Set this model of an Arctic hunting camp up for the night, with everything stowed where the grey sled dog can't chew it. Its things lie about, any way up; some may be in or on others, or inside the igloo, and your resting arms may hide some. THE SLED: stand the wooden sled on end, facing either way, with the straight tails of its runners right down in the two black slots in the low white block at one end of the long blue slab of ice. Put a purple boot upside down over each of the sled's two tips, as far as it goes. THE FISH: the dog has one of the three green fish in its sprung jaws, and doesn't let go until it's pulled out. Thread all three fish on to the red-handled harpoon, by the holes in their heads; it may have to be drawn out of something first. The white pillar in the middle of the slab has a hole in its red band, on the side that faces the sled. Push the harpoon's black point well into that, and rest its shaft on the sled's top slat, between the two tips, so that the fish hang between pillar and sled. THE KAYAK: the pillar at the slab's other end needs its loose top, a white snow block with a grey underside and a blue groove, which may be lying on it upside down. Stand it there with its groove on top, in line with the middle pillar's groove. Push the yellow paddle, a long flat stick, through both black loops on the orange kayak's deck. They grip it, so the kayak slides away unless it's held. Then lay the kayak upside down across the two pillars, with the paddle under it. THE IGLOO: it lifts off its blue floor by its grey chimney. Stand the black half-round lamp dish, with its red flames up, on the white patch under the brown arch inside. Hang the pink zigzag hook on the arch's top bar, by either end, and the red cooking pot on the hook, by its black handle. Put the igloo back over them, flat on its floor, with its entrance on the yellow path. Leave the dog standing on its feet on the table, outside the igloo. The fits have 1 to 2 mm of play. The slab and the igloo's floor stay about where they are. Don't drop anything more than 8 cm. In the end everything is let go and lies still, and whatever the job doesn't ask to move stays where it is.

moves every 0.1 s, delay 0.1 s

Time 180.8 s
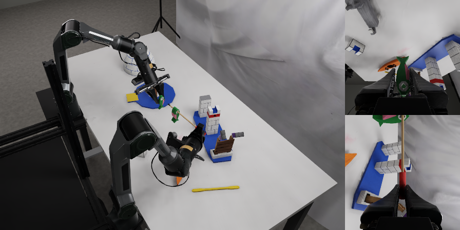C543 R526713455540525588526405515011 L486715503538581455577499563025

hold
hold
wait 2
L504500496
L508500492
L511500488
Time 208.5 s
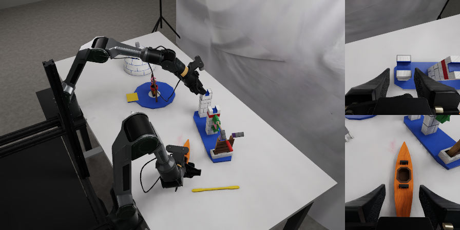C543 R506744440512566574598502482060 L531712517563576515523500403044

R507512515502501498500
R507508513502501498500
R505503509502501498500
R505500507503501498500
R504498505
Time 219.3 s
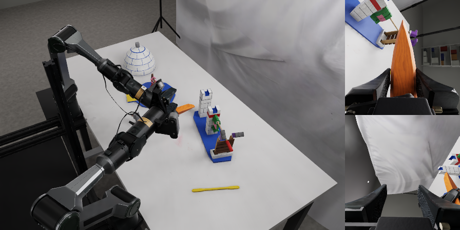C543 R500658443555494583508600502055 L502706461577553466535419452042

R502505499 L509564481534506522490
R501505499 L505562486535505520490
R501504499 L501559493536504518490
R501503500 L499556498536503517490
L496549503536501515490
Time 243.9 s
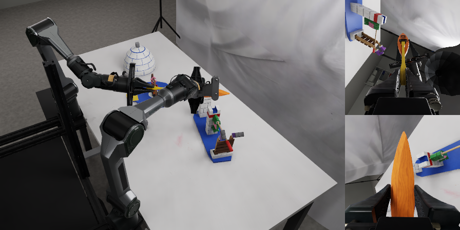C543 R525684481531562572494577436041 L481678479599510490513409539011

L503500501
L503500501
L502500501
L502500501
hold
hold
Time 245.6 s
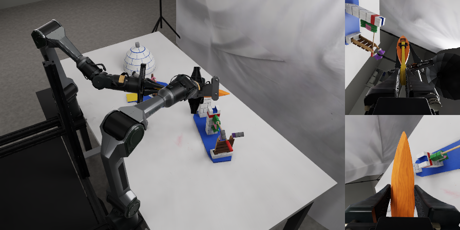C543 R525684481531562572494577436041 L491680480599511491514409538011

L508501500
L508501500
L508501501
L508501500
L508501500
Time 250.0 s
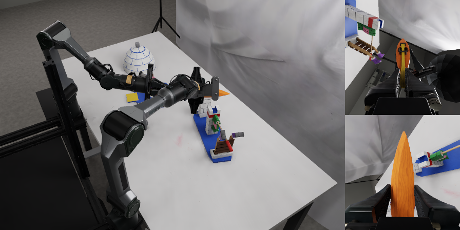C543 R524684481530563572494576436041 L497681482599511490514409538011

L519504502
L520504502
L519504502
L519504502
L519504502
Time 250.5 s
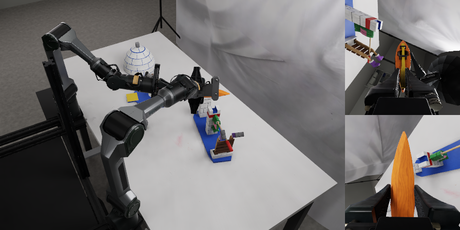C543 R525684481531563572494576436041 L503683483599511491514409538010

L514503501
L509502501
L505501500
L505501500
L504501500
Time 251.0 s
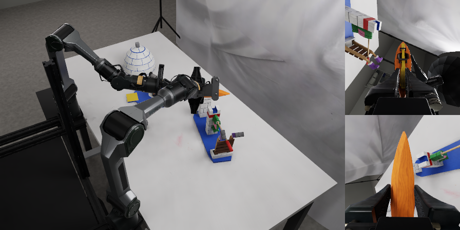C543 R525684481531563572494576436041 L506683483599512491514409538010

L504501500
L503501500
L502501500
hold
hold
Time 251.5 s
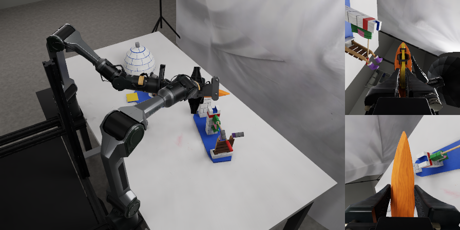C543 R525684481531563572494576436041 L507684483599511490514409539011

hold
L500500500500500499514
L500500500500500499512
L500500500500500499507
L499498500
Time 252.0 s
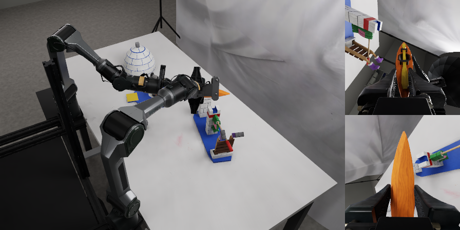C543 R525684481531563572494576436041 L507684483599512490515409538022

L499498500
hold
hold
hold
L491500500
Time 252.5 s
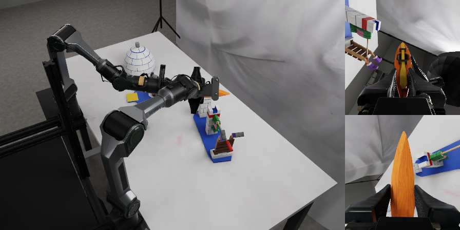C543 R525684481531563572494576436041 L507683483599510491513409539022

L484499501
L481498501
L486496500
L488496500
L488497500
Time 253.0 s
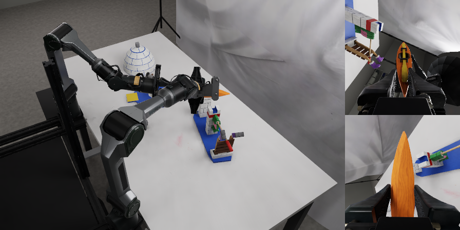C543 R525684481531563572494576436041 L502684484599511491514409539022

L488497500
L489497500
L489497501
L489497501
L490497500
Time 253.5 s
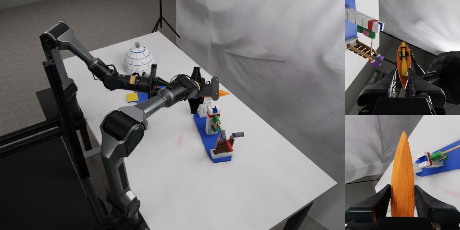C543 R525684481531563572494576436041 L498683484599511491514409539022

L494497500
L496498500
L497498500
L497498500
L498498500
L498498500
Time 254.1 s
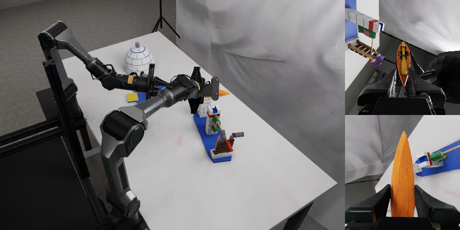C543 R525684481531563572494576436041 L497683485599511491513409539022

L498499499
hold
hold
hold
hold
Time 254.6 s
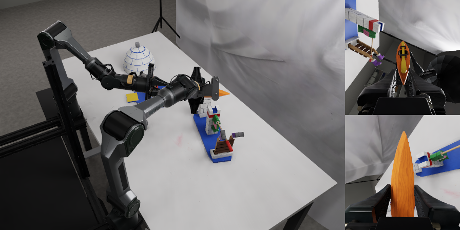C543 R525684481531563572494576436041 L497683484599510491513408538022

L513499510505500497500
L525499519510501494500
R502502504496494494490 L542506532517504491500
R504503509492488488490 L552512539521507489500
R507506514487480482490 L549526543521512492500
R508511518484475478490 L542537545520515495500
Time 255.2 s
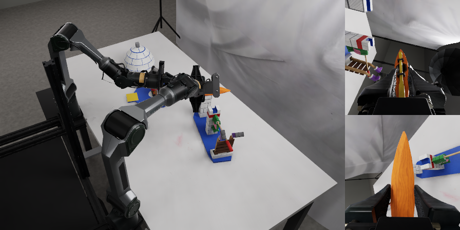C543 R526683484530563572508573433041 L511687498599503487505401516022

R508515519482472476490 L527548544517518500500
R508516519482471475490 L516555543514519504500
R508517518482470475490 L505551535509517506500
R509517517482470475490 L499545529505515507500
R509518516483469475490 L498527517502509504500
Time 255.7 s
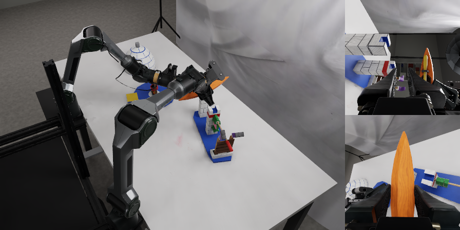C543 R529688491523569568557547433041 L518708515593512466511401496022

R508519516483469475490 L500512507500505502500
R508520515484469475490 L502503502
R508520515484469476490 L503500502
R507521514484469477490 L502501502
R507521513484468477490 L502502502
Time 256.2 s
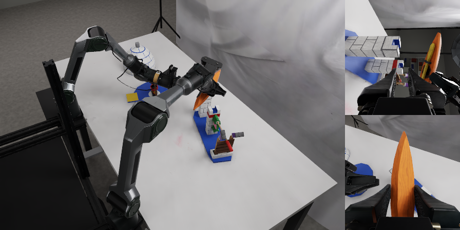C543 R533695498519575563591511461041 L517710516591513462512401494022

R506522512485468477490 L502502502
R506523512485467477490 L502501502
R505524511486468479490
R505524510486469480490
R503525507489476485490
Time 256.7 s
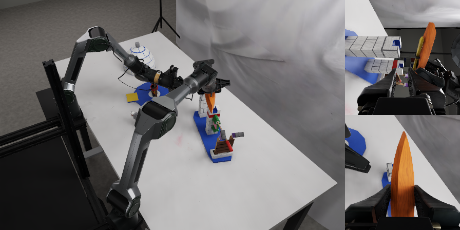C543 R537703502515581557597478506041 L518710517591513462512401495022

R502526505492482489490
R501519502495490494490
R501511501497495497490
R500506501
R501504501
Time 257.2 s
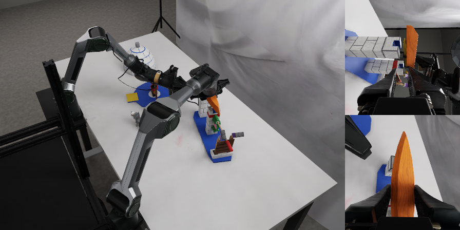C543 R537709503513583554593470523041 L518711517591513462512401495022

R501504501
R500504501
R500503500
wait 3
R501501499500501500490
R501502498500502501490
R500502498
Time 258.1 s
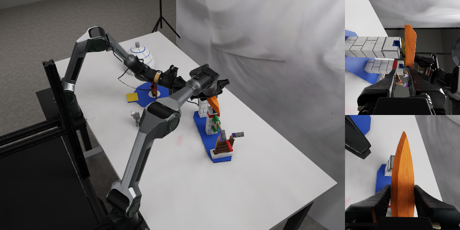C543 R537709503514583554592469523041 L518710517591513462512401495022

R500501498
R500502499
R500503499
R500505500
R499506500
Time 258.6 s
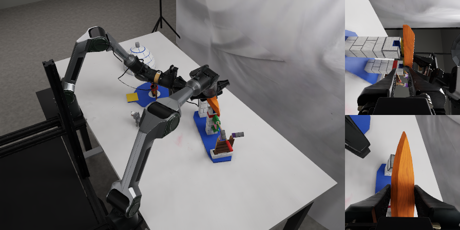C543 R538710503514583554592469523041 L518710517591513462512401495022

R499507500
R499507499
R499505499
R499503500
R499502500
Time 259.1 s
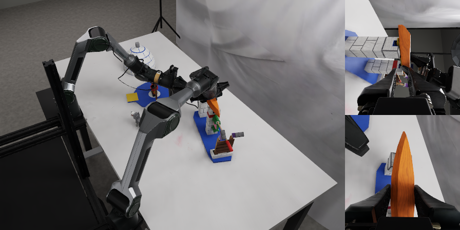C543 R538712503514583553593470522041 L518710517591513462512401495022

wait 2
R499502500 L501496517506494499500
R500502500500501499490 L503492533512488497500
L502486556520480496500
L500481572525475496500
L493479580528473499506
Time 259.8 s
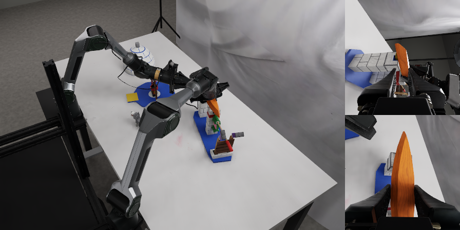C543 R538713503515583554593469521041 L519708531597515480511403480022

L487481582528472502506
R499500499499500500515 L479482580527473506505
R499500499499500500515 L473484578526474508500
R499500499499500500511 L465486576524475512500
L459488573523475514500
